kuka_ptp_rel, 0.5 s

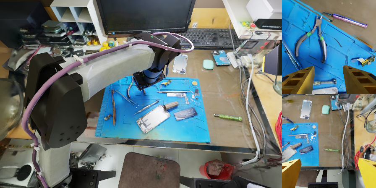R joints -13 78 99 -82 -6 -11, 282 -319 303, 49 0 -87, -1 -100 0, 93. L joints -40 124 106 -64 -18 -72, 375 16 78, 29 14 -95, 53 -84 4, 43. Camera 59 3 546, 48 6 -87, 7 -100 -3

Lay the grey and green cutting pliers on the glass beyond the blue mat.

L: PTP_REL {A1 -0.01, A2 -0.04, A3 -0.19, A4 0.07, A5 0.08, A6 -0.03}
L: GRIP(42.1)
